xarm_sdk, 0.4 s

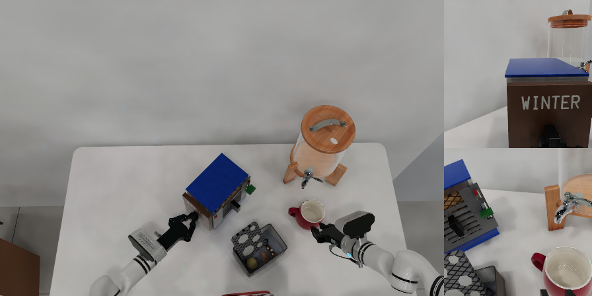R 343 -257 138, 53 34 -77, 31 -93 -19, 24. L 407 123 117, 67 -70 -26, -72 -69 0, 14. Camera 55 46 1328, 44 -2 -90, -7 -100 -1
right.set_servo_cartesian([342.8, -257.2, 137.9, -166.0, -37.1, 10.1])
right.set_gripper_position(327)
left.set_servo_cartesian([406.7, 123.3, 116.9, -179.9, -75.0, -46.1])
left.set_gripper_position(192)

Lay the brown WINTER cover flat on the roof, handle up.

right.set_gripper_position(330)
left.set_servo_cartesian([397.9, 134.6, 121.2, -180.1, -75.2, -45.8])
left.set_gripper_position(0)
